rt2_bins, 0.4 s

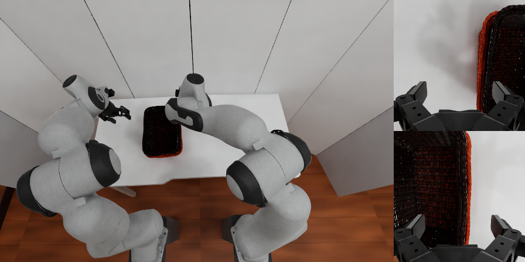R 523 87 210, -2 27 -96, 8 -96 -27, 85. L 530 395 217, 1 -27 -96, 7 -96 27, 85. Camera 8 -12 1117, 44 1 -90, -1 -100 -2

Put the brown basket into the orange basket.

0 128 128 127 129 128 128 0 128 128 128 128 128 128 0
